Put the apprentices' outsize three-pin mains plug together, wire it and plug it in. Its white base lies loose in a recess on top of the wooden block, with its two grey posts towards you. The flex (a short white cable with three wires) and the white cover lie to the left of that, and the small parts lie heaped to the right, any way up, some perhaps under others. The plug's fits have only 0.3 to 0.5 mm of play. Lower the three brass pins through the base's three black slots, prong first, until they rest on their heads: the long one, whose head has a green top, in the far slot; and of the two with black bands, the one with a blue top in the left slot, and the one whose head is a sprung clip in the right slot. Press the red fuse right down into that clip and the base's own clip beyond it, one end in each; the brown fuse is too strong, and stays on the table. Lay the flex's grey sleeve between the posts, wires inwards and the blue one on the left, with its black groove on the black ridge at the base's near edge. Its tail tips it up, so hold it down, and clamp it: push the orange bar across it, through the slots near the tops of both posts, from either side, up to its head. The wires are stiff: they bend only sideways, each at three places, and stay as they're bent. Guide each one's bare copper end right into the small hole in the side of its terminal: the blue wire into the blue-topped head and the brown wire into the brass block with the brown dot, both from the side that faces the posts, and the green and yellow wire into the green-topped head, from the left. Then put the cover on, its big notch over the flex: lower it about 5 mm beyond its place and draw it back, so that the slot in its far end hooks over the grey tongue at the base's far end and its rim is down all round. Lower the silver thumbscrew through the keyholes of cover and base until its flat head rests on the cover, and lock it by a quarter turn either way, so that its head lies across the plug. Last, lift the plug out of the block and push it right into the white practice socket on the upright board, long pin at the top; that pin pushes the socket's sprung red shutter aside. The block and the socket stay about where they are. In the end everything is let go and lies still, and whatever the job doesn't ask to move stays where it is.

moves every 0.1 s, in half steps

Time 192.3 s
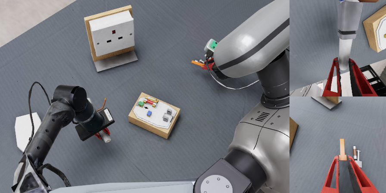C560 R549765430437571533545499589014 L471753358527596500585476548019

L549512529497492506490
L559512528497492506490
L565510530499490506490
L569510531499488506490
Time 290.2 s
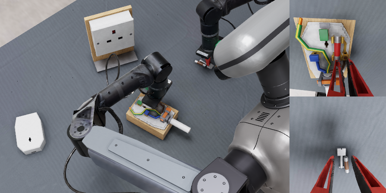C560 R559776442517598487440499420031 L510766394503600508551491585012

L512502497
L512502497
L510502497
L512486495
L511470491
L510438495
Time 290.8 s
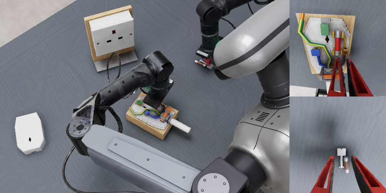C560 R559776442517598487440499420031 L512763393504600507551492586012

L504414500
L500440504
L500478502
L506502497
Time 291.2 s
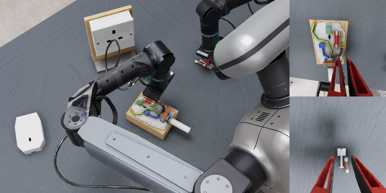C560 R559776442517598487440499420031 L511753393502600508552492585012

L506502497
L506502497
L506500497
L506500497
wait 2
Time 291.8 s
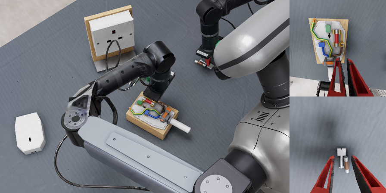C560 R559776442517598487440499420031 L512753393503600508552491585012

hold
L494502499502504502500
L476508496505512506500
L449516491509524513500
L428522485512530519500
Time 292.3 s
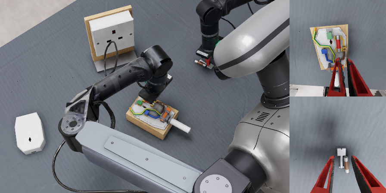C560 R559776442517598487440499420031 L507755392499599513563491577012

L417524478510534523500
L415522474509534525500
L421518474507530525500
L435512476506524521500
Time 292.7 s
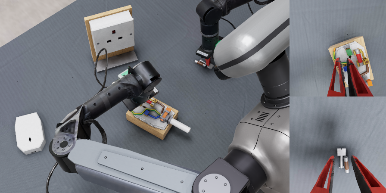C560 R559776442517598487440499420031 L492759388487597521581498558012

L458506482503514514500
L479502490501504506500
L492500499
L496500500
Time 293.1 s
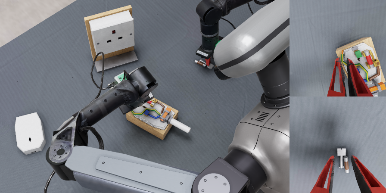C560 R559776442517598487440499420031 L489760387484596522584501555012

hold
L496500500
L496500500
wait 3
L500508500
L502514498
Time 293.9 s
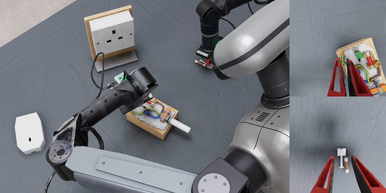C560 R559776442517598487440499420031 L489761387484596522584501555012

L504512498
L502512498500498500500
L500512500
L502512498498498500500
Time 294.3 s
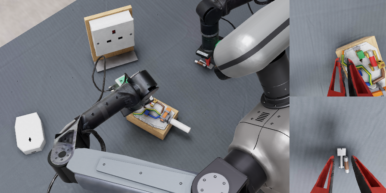C560 R559776442517598487440499420031 L489763386484596522584502555012

L502510500
L500510502
L502508502
L502506504
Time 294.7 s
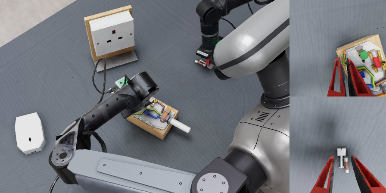C560 R559776442517598487440499420031 L489765385483596521583502555012

L503506506
L503508506
L504508504
L504506504
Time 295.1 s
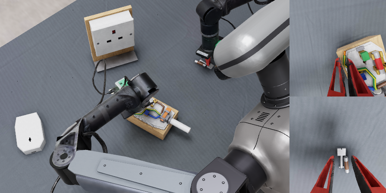C560 R559776442517598487440499420031 L489766385483596521583502556012

L502502504
L502500504
L503500506
L503500506
L502500504502500500488
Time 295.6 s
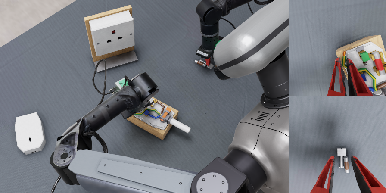C560 R559776442517598487440499420031 L489766386483596521583502556009

L500500502502500500488
L500500500500500500495
L500500500500500500495
L500500500500500500495
L500500500500514500495
L500498502498528500495
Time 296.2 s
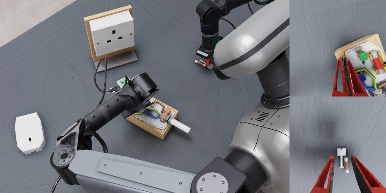C560 R559776442517598487440499420031 L489766386485596523587502549005

L500498500498532498495
L500498498498532498495
L498500498498530500495
L498500498498530500495
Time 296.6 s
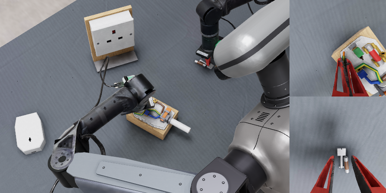C560 R559776442517598487440499420031 L491766387491596525597502526005

L500500498498530498495
L498500498498530498495
L498500496498530500495
L498500496498530500495
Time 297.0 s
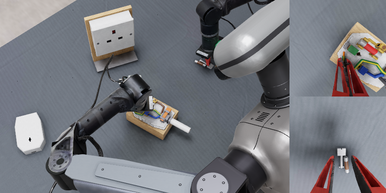C560 R559776442517598487440499420031 L492766387497596526600502501005

L498500498498530500495
L498500498498530500495
L498500496498532498495
L498500496496532498495
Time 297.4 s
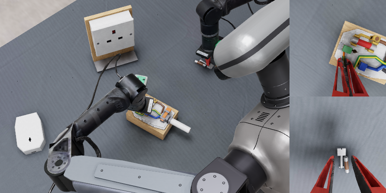C560 R559776442517598487440499420031 L493766388504597526597502476005

L496500496496530500495
L498500496498530500495
L498500498498516500495
L494500497
